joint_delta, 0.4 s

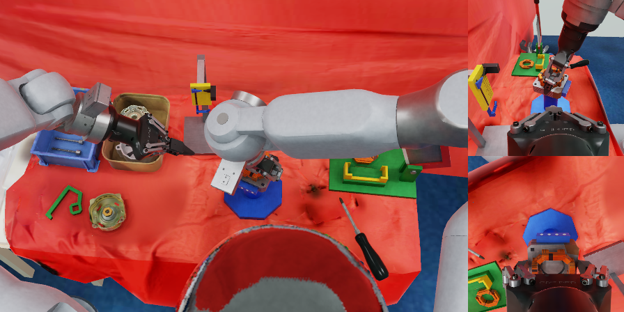R joints 35 85 -86 95 -1 -18 -69, 447 36 131, 26 -9 -96, 32 95 0, 80. L joints 126 30 -53 -95 -73 -17 47, 440 165 191, 7 -82 -57, -100 -9 0, 0. Camera -33 21 1107, 46 5 -89, 12 -99 0

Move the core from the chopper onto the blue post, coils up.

R481498508493485492489458
